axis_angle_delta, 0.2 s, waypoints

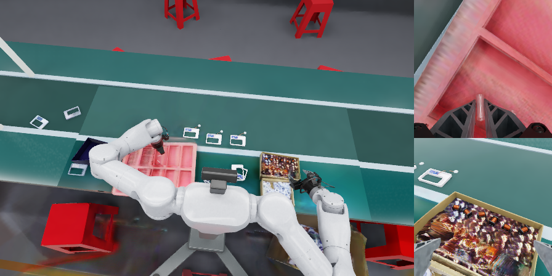R 254 -410 179, 75 28 -59, 36 -93 1, 82. L 366 347 24, -1 0 -100, -80 -60 0, 7. Camera -152 30 1266, 46 3 -89, 10 -99 2

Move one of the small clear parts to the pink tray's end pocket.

left position: 0.1 0.1 0.0; rotation: 0.48 -0.49 -0.73 0.7; gripper: 0.0
